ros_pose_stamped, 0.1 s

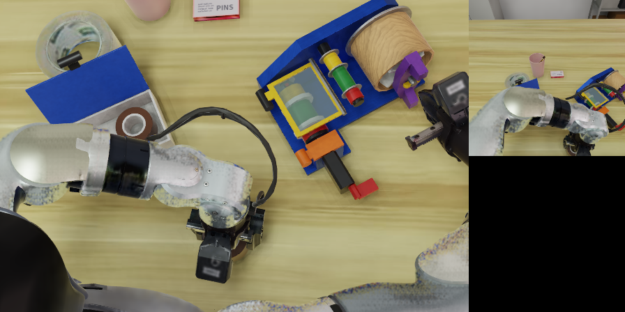R 330 -305 81, 74 43 -52, -50 86 0, 0. L 160 -62 25, -11 11 -99, -15 -98 -9, 55. Camera 1 -204 877, 30 15 -94, 6 -99 -14
right_pose: {position: {x: 0.3296, y: -0.3051, z: 0.0813}, orientation: {x: -0.226, y: 0.843, z: 0.128, w: 0.471}}
right_gripper: {position: 0.0000}
left_pose: {position: {x: 0.1598, y: -0.0618, z: 0.0255}, orientation: {x: -0.994, y: 0.073, z: 0.061, w: 0.052}}
left_gripper: {position: 0.0545}

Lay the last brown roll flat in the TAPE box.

right_pose: {position: {x: 0.3295, y: -0.3053, z: 0.0813}, orientation: {x: -0.226, y: 0.843, z: 0.129, w: 0.471}}
left_pose: {position: {x: 0.1588, y: -0.0617, z: 0.0256}, orientation: {x: -0.994, y: 0.074, z: 0.062, w: 0.052}}
left_gripper: {position: 0.0443}
